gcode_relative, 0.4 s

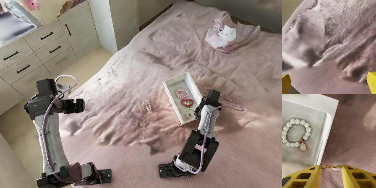R 244 -403 114, 18 -17 -97, -84 -53 -6, 26. L 280 281 306, 48 1 -88, 1 -100 -1, 94. Camera -117 -39 979, 54 -3 -84, -8 -100 -2

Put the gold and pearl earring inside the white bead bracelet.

T1 G91 G1 X8.7 Y7.1 Z-3.5 A-3.7 B7.0 C14.0 S22.8
T2 G91 G1 X0.0 Y0.0 Z0.0 A0.0 B0.0 C0.0 S94.4
